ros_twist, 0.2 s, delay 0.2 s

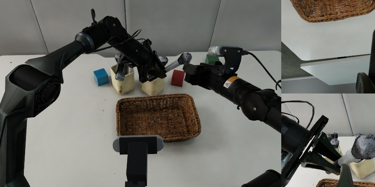R 290 -166 337, 84 45 -30, 34 -87 -35, 50. L 353 -79 261, -3 -70 -72, 99 -11 7, 17. Camera -240 -1 834, 66 -2 -75, -3 -100 0

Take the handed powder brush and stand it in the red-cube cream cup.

right_twist: {linear: {x: 0.075, y: 0.042, z: -0.016}, angular: {x: 0.59, y: -0.02, z: -0.05}}
right_gripper: {position: 0.050}
left_twist: {linear: {x: 0.001, y: -0.003, z: 0.007}, angular: {x: -0.03, y: 0.01, z: 0.02}}
left_gripper: {position: 0.000}
